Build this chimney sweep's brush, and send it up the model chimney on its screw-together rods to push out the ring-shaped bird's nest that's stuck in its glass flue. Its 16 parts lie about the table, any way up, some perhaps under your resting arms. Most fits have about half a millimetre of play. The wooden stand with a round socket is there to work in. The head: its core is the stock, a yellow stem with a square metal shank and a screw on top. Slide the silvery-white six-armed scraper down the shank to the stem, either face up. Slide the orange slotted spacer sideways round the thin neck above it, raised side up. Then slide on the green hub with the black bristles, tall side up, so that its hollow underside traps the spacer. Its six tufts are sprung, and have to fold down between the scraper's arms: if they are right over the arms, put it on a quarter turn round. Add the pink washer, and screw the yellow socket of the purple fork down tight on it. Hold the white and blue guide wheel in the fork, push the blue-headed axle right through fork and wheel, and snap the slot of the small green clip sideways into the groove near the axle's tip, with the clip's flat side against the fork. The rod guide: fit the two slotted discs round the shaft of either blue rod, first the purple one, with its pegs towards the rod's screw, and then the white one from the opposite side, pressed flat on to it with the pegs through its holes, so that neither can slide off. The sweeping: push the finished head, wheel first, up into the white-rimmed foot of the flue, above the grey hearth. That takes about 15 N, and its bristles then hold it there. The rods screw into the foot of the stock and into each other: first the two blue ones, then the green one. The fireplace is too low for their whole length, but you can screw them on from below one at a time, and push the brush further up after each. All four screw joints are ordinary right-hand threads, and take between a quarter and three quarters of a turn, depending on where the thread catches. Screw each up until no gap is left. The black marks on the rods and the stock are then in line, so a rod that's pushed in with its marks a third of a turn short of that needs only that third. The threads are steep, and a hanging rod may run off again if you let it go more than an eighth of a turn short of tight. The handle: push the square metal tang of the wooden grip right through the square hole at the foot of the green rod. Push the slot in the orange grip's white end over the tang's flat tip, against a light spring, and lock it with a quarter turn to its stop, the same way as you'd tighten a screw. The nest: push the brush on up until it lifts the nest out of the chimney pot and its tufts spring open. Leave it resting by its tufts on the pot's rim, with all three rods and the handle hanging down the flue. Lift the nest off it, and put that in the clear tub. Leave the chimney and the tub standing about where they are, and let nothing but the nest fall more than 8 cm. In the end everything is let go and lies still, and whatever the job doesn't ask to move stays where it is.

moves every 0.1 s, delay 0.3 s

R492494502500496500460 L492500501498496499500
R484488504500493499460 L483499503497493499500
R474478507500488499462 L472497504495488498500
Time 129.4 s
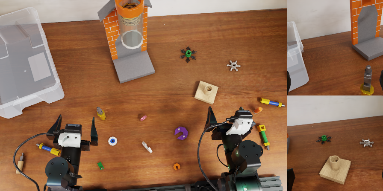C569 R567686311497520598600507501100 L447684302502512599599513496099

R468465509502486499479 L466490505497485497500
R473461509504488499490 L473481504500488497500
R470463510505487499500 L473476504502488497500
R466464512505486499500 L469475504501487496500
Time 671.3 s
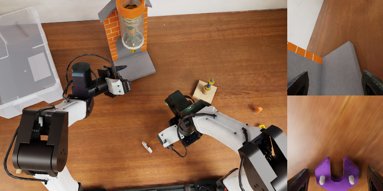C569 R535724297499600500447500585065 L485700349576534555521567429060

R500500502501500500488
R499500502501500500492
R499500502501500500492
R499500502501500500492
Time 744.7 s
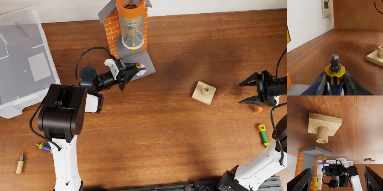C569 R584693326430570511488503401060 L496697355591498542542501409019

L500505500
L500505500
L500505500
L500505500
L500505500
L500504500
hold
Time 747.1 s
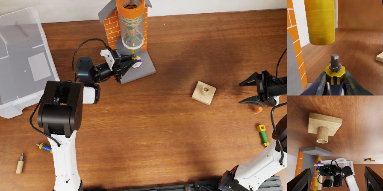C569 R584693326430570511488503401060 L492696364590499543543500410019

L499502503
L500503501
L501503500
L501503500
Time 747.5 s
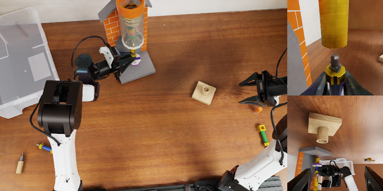C569 R584693326430570511488503401060 L491696366590499543543500410019

L501503500
L501503500
L501503500
L501502500
L501502500
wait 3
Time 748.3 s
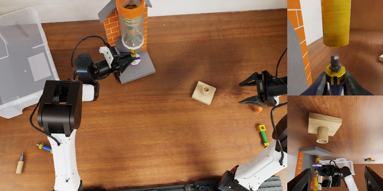C569 R584693326430570511488503401060 L491696366590499543543499410019

hold
hold
hold
L500498499
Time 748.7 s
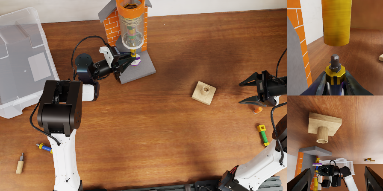C569 R584693326430570511488503401060 L491696366590499543543499410019

L500495499
L500492498
L500488498
L500487498
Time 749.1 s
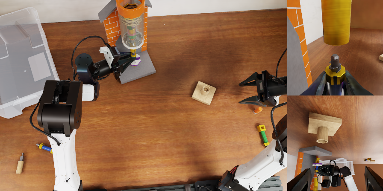C569 R584693326430570511488503401060 L491697366590499543543499410019

L499486498
L500486498
L500485498
L500485498
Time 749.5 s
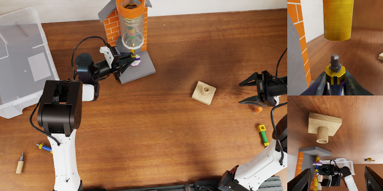C569 R584693326430570511488503401060 L491697366590500543543497410019

L499485498
L499485498
L500485498
L500485498
L500485498503500499490
L500485498
L499486498
L499486498
L500486498
L500480498504500499490
L499474498505500499490
L499474498505500499490
L499475498505500499490
L499475498505500499490
L499475498505500499490
L499478498504500499490
L499481498504500499490
L499487498502500500490
L499494498
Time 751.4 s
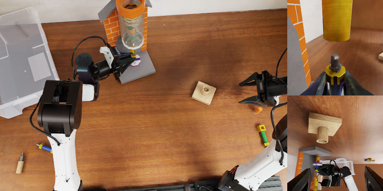C569 R584693326430570511488503401060 L491697366590500543543498410019

L499494499
L499493499
L499493499
L499493499
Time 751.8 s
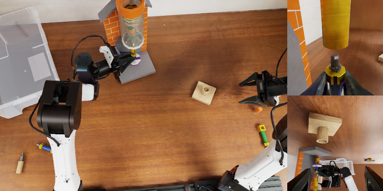C569 R584693326430570511488503401060 L491696366591499542542499409019

L499493499
L499493499
L499493499
L499494499
L500497499
hold
L500503498
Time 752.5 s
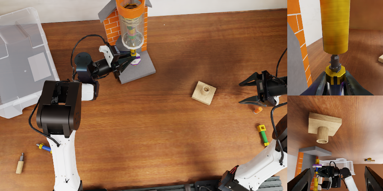C569 R584693326430571511488503401060 L491694366591499542542500409019

L500503498
L500503498
L500503498
L500503498
L500503498
L500503499
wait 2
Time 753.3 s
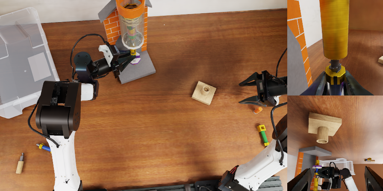C569 R584693326430571511488503401060 L491693366591499542542500409019

hold
L500499500
L500497500
L500494500
L500493500
L500494500
L500498500
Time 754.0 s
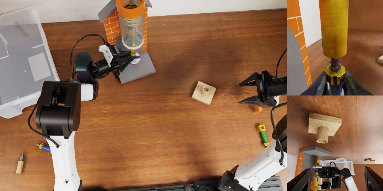C569 R584693326430571511488503401060 L491693366591499542542500409019

hold
hold
hold
L500499500
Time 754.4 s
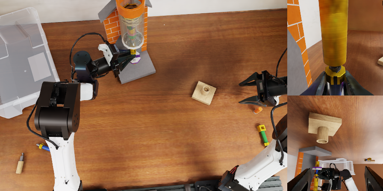C569 R584693326430571511488503401060 L491692366591499542542500409019

L500496500
L500494500
L500492500
L500492500
L500493500
L500495500
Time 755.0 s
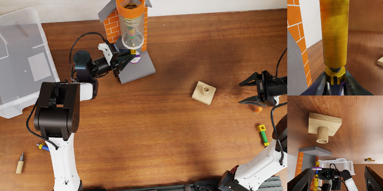C569 R584693326430571511488503401060 L491691366591499542542499409019

L500496500
L500496500
L500496500
L500496500
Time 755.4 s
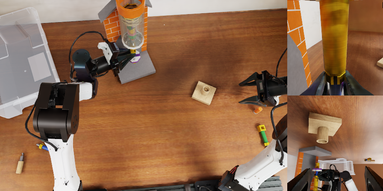C569 R584693326430571511488503401060 L491690366591499542542499409019

L500496500
L500496500
L500497500
L500497500
L500497500
L500497500
L500497501
L500497501
L500494501
L501492502
L501489502501500501490
L501486503
L501486503503500501490
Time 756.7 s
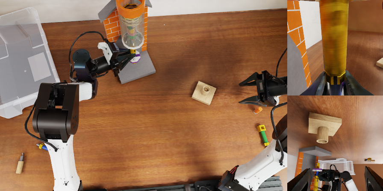C569 R584693326430571511488503401060 L491689366591500542542498409019

L501487503505500501490
L501487503505500500490
L501487503505500500490
L501487503505500500490
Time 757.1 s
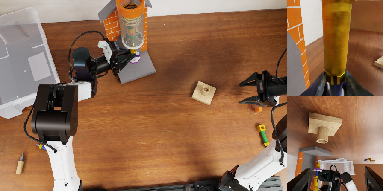C569 R584693326430571511488503401060 L491689366591502542542495410019

L501487503505500500490
L501487503505500500490
L501487503505500500490
L501487503505500500490
L501487503505500500490
L501487503505500500490
L501488503505500500490
L501489503504500500490
L501491503503500500490
L501492503
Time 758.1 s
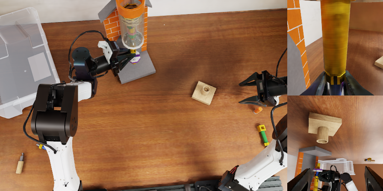C569 R584693326430571511488503401060 L491689366591502542542496410019

L501492503
L501492503
L501492503
L501493503
L501495502
L501497501
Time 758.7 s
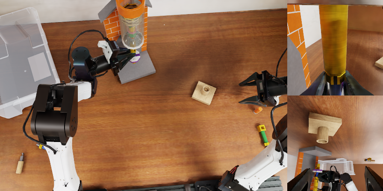C569 R584693326430571511488503401060 L491688366591502542542497409019

L501498501
L500498501
L500498501
L501498501
L501498501
L500498501
L500498501
L501498501
L501498501
L501499499500498499490
L501500496499496499490
L500501497498492499490
L500506496495489499490
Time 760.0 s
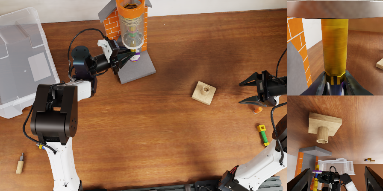C569 R584693326430571511488503401060 L491687366591501542542499409019

L501511496494487499490
L501512497494485499490
L500512497495484499490
L500512497495484499490
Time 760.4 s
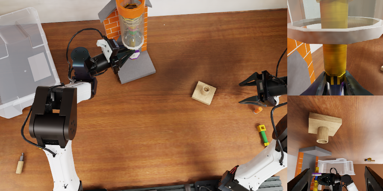C569 R584693326430571511488503401060 L490684366588499548548501412019

L499513498495484498490
L499512498495483498490
L499513498495483498490
L498513498495483499490
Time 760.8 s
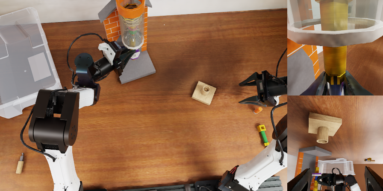C569 R584693326430571511488503401060 L491684366580499561561501420019

L497513498495483499490
L497513497495482499490
L496513497495482499490
L495513497496482499490
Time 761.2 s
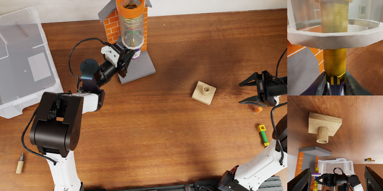C569 R584693326430571511488503401060 L491683366570499572572500430019

L495513497496482499490
L494514497496482499490
L494514497496482499490
L494514497496482498490
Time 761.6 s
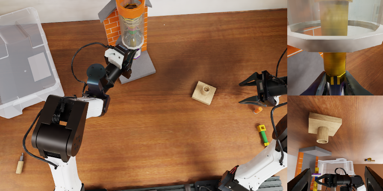C569 R584693326430571511488503401060 L491683367557499582582500443019

L493513497496482498490
L492513497496483499490
L491514496496486499490
L491514496496488499490
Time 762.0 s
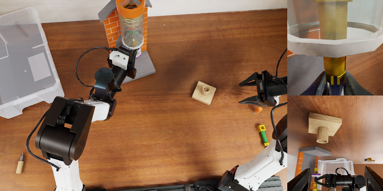C569 R584693326430571511488503401060 L492683367544499590590499456019

L491515495496491499490
L491515495496493499490
L492513497497495500490
L493512499497496501490
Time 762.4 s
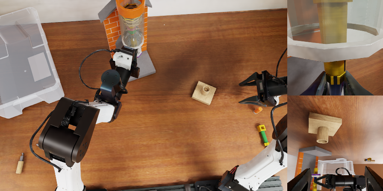C569 R584693326430571511488503401060 L492683367534498594594499466019

L494512499497497501490
L494512499498497500490
L495512498498497500490
L496512498497497500490
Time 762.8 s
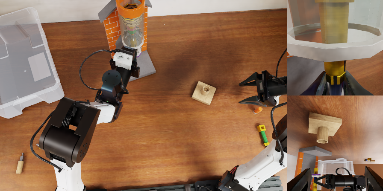C569 R584693326430571511488503401060 L491683367532499595595499468019

L495512498497497500490
L495512498498497500490
L495512498497497500490
L495512499497497500490
L494512499497497500490
L494512499498497500490
L495512498498497500490
L496512498497497500490
L495512498497497500490
L494512499498497500490
L495509499498495500490
L496506499498493499490
L495508499498490499490
L495510499498487499490
L494510500497485500490
L494511500497483500490
L493510501497482500490
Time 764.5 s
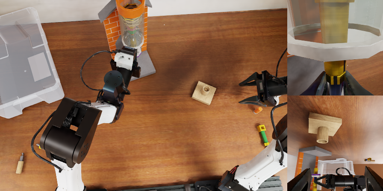C569 R584693326430571511488503401060 L491682367528499596596499472019

L493509501497482499490
L492508502498481499490
L492508502498481499490
L493509502498481500490
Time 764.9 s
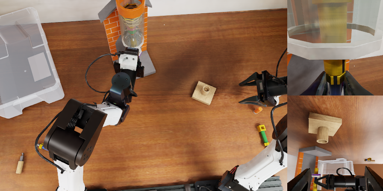C569 R584693326430571511488503401060 L492682367515499599599499485019

L493512502498481500490
L493515501497481500490
L494521501496481501490
L494527501495481501490
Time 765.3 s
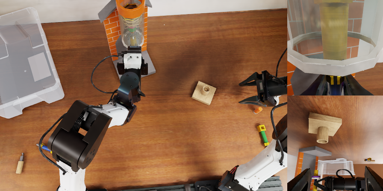C569 R584693326430571511488503401060 L491679367499498600600498500019

L494529501495481502490
L494529500494481502490
L494529500494481502490
L494529500494481502490
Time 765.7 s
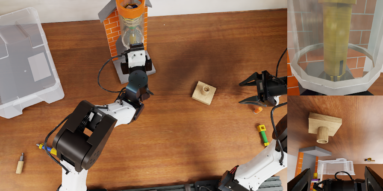C569 R584693326430571511488503401060 L491676367484496599599495516019

L494529500495481502490
L494528500495482502490
L494528500495482502490
L493528499495481502490
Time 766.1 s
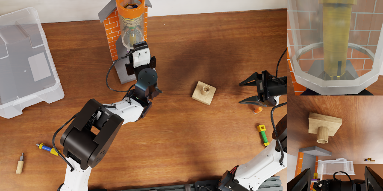C569 R584693326430571511488503401060 L491677367468498595595496532019

L494528499495481502490
L494528499495482502490
L495528498494484502490
L495528499495486503490
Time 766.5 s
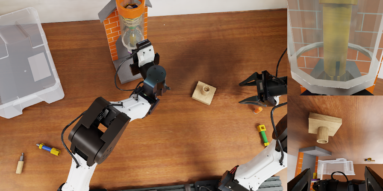C569 R584693326430571511488503401060 L491677367454498589589495546019

L495528499496488502490
L496528499496492502490
L495528499495494502490
L495526499496495502490
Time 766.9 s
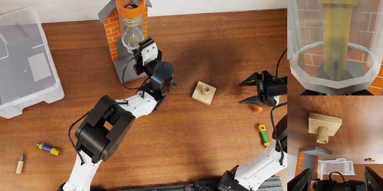C569 R584693326430571511488503401060 L491677367443499582582495557019

L494525499497495501490
L495525499497496502490
L495525499497496502490
L495526499496496502490
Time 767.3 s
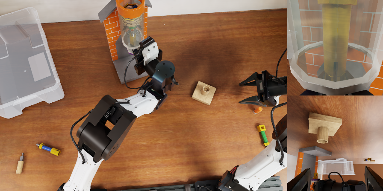C569 R584693326430571511488503401060 L491677367441499581580496559019

L495526499496496501490
L495525499497496501490
L495525499497496501490
L495525499496496502490
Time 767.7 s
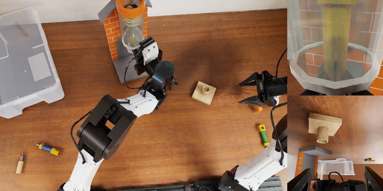C569 R584693326430571511488503401060 L491677367441499580580496559019

L495525499496496502490
L495525499496496501490
L495525499497496501490
L495525499497496501490
L495525499497496502490
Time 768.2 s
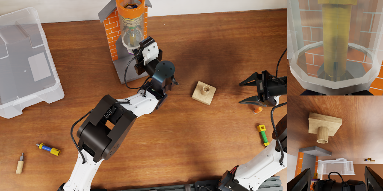C569 R584693326430571511488503401060 L491677367440499580580495559019

L495525499497496502490
L500500500500500500490
hold
hold
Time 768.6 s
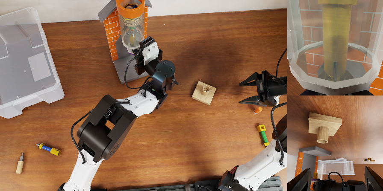C569 R584693326430571511488503401060 L491677367440499580580495560019

hold
L499502499
L499503500
L499503500500499500540
L499503500500499500540
L500503500500500500523
L500506500
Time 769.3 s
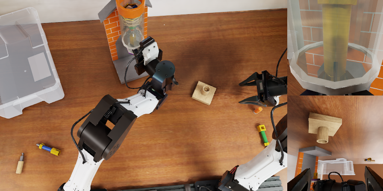C569 R584693326430571511488503401060 L490677367440499580580495560027

L500506500
L500506500
L500506500
L500506500
L500506500
L500506500
L500506500
L500506500
L500506500
L500506500
L500506500
L500506500
L500506500
L500505500
L500505500
L500505500
L503505496
L506505492
L508506488
L510506484
L509508483497499502500
